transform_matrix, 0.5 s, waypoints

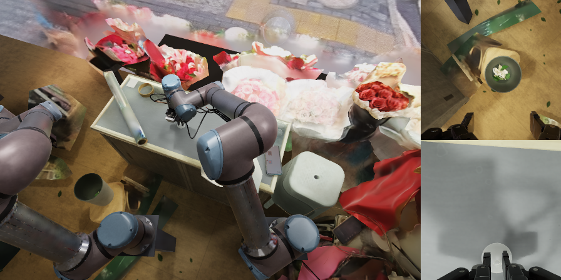R 546 165 25, 0 0 -100, 26 97 0, 16. L 353 762 98, 0 -1 -100, -44 90 -1, 72. Camera -81 -23 1033, 46 3 -89, 2 -100 -2
right matrix: -0.966 0.260 0.001 0.546 0.260 0.966 0.002 0.165 0.000 0.003 -1.000 0.025; gripper: 0.016
left matrix: -0.896 -0.445 -0.001 0.353 -0.445 0.896 -0.011 0.762 0.006 -0.009 -1.000 0.098; gripper: 0.072

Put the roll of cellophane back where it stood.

right matrix: -0.966 0.258 0.001 0.546 0.258 0.966 -0.001 0.161 -0.001 0.000 -1.000 0.067; gripper: 0.028
left matrix: -0.876 -0.481 -0.003 0.511 -0.481 0.876 -0.006 0.625 0.006 -0.004 -1.000 0.129; gripper: 0.080
